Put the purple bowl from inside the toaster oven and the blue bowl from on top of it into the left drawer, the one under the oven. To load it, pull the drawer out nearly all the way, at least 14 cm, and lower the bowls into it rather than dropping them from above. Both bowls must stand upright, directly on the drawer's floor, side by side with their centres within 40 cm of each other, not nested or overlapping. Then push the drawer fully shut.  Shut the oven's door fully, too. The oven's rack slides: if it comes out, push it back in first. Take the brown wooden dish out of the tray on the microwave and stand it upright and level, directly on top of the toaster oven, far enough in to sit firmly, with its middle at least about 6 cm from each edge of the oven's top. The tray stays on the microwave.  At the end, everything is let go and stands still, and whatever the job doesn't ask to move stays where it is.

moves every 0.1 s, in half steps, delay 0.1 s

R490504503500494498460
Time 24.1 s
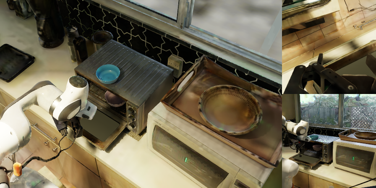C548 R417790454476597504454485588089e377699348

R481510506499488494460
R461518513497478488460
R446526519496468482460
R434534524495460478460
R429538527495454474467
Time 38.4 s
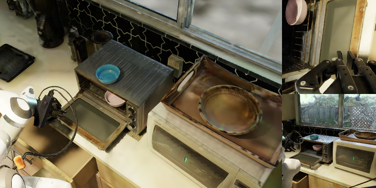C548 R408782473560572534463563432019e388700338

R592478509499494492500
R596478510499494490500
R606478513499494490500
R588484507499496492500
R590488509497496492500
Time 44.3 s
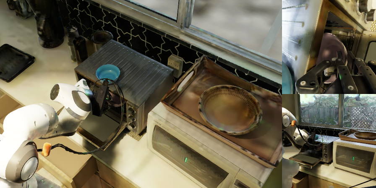C548 R464786489561569538473564428019e394692365

R496500502
R496500502
hold
hold
hold
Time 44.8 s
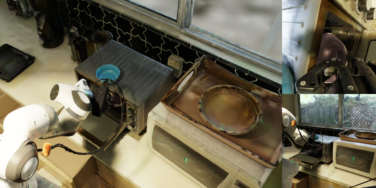C548 R464786489561569538471564429019e394692365

hold
hold
hold
hold
R502500498498500500481
R502500498498500500481
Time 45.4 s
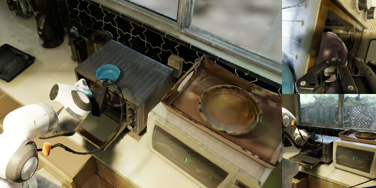C548 R463786490561569538471565429018e394692365

R502500498498500500484
R502500498498500500494
hold
hold
hold
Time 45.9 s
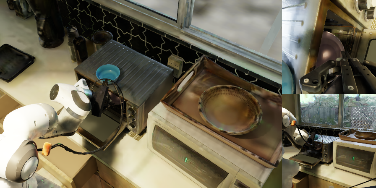C548 R463786490561569538471565429003e394692366

hold
hold
hold
hold
R485492480496500500497
R469486464492500503497
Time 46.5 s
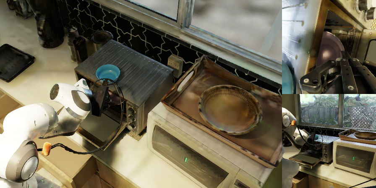C548 R463786490561570538471564428003e394692365

R448486442485500506497
R430488424477500509497
R425490417475498511497
R419494417475498511497
R416498422477498511497
